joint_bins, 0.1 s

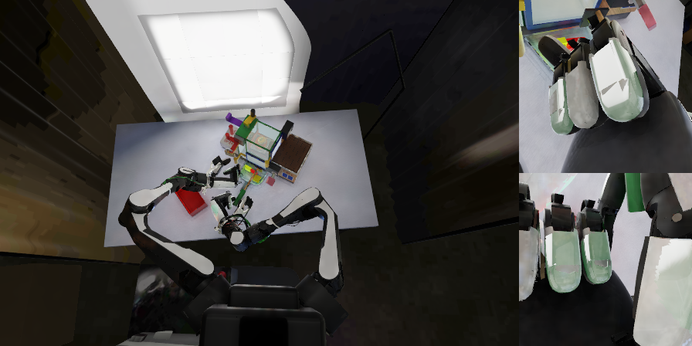R joints -31 -120 49 -94 -75 -45, 296 110 84, 27 -31 -91, -46 -87 16, 18, tips 45 99 72, 49 54 77, 24 79 11, 36 79 -5, 51 78 -21. L joints 48 -63 79 76 -55 116, 464 131 93, 83 -29 -48, -46 -85 -27, 29, tips 20 -104 68, 22 -46 71, 16 -78 7, 32 -76 -5, 50 -74 -17. Camera 6 18 1191, 35 0 -94, 1 -100 1

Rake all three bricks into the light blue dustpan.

129 128 128 130 128 128 0 128 128 128 128 128 128 128 128 128 128 128 128 128 128 128 128 129 126 127 128 129 95 128 128 128 128 128 128 128 128 128 128 128 128 128 128 128
